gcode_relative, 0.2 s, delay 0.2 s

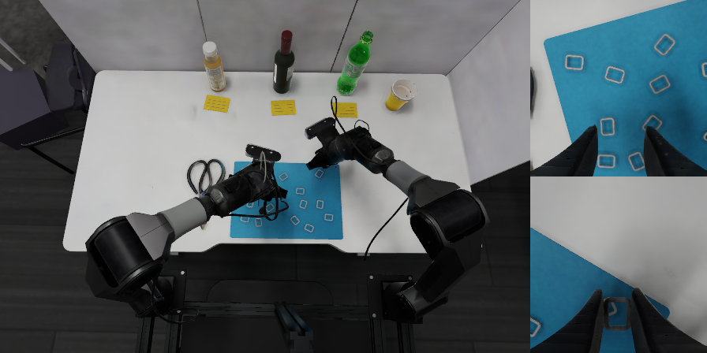R 372 -123 68, 22 14 -97, 52 -86 0, 18. L 261 58 122, 22 -3 -97, -25 -97 -3, 32. Camera 40 47 912, 30 -1 -95, 2 -100 1

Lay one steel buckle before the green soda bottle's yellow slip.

T1 G91 G1 X42.0 Y-27.7 Z-16.3 A-0.1 B0.3 C-9.0 S4.7
T2 G91 G1 X-7.8 Y-38.2 Z-25.6 A-0.2 B0.0 C-1.2 S31.8
